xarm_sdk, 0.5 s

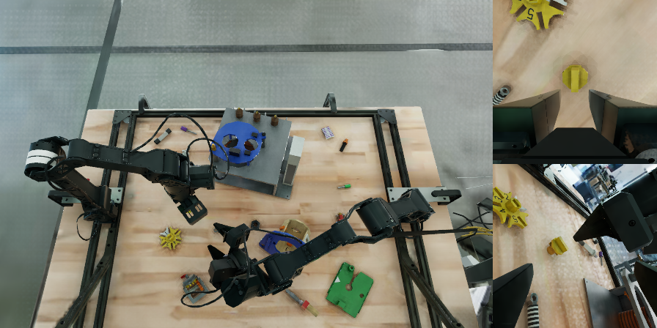R -95 113 111, 69 68 -24, 53 -25 81, 80. L 17 209 77, -1 -1 -100, 79 61 -1, 29. Camera -310 19 1023, 43 1 -90, 0 -100 -1
right.set_servo_cartesian([-94.6, 113.1, 110.8, 106.7, -32.2, 125.2])
right.set_gripper_position(850)
left.set_servo_cartesian([17.4, 208.9, 77.0, -179.3, 0.1, 127.7])
left.set_gripper_position(304)

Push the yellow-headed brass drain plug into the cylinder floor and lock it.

left.set_servo_cartesian([19.4, 209.9, 48.6, -180.4, -0.5, 127.7])
left.set_gripper_position(290)
